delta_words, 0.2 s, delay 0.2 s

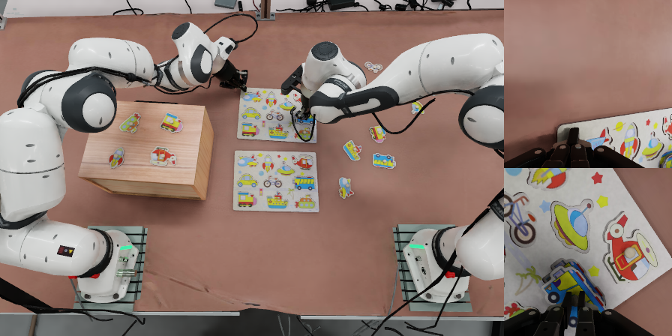R 184 1016 542, 1 100 0, 66 0 75, 12. L -52 1022 667, 51 86 0, 86 -51 0, 0. Camera 1041, -2 95 31, 100 2 0

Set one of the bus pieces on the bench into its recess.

R left 6 down 7 away 5 tipaway 1 tipleft 1 close 12 L down 15 near 1 tipleft 1 close 1
